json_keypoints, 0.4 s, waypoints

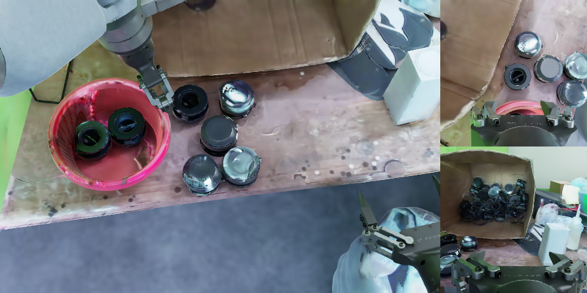R 421 -219 151, 95 12 -28, 13 -99 0, 103. L 626 97 103, 6 -16 -99, -94 -35 0, 74. Camera 117 51 967, 42 -4 -90, -9 -100 0
{"right": {"points": [306.7, -234.0, 184.5, 413.4, -158.3, 151.6, 428.9, -280.6, 151.2]}, "left": {"points": [618.7, 116.2, 221.3, 581.7, 80.9, 103.0, 669.4, 113.7, 102.9]}}

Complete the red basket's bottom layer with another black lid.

{"left": {"points": [635.1, 81.2, 201.6, 593.5, 51.4, 83.2, 685.2, 74.1, 83.0]}}
